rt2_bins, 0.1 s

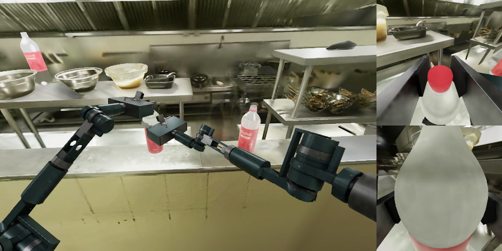R 807 166 191, 69 72 0, 72 -69 0, 72. L 809 160 276, 85 -46 -27, -48 -88 0, 29. Base. Head 0 31. Camera 98 0 592, 86 0 -52, -1 -100 -1

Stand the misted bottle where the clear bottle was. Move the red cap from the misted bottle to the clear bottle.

0 128 129 128 127 127 128 54 128 128 128 127 129 145 198 128 128 128 128 128
